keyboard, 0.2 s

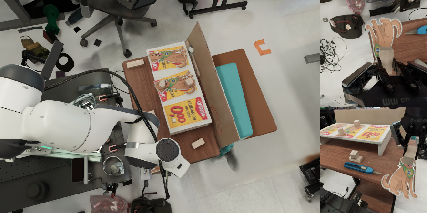R 32 1074 95, 1 100 -1, -9 1 100, 30. Camera 1159, 1 95 30, 100 -1 0

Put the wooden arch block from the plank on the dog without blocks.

> d9 r17 w50 x29
